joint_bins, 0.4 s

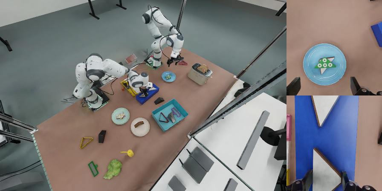R joints 33 23 21 -121 -14 143 -25, 333 -51 81, 0 0 -100, 100 0 0, 52. L joints 8 -35 -26 -150 -16 117 19, 343 399 271, 0 0 -100, -42 -91 0, 84. Camera 871 -572 1204, -40 38 -83, 68 73 0

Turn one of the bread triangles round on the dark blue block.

127 127 128 127 129 128 127 161 128 128 128 128 128 128 128 255
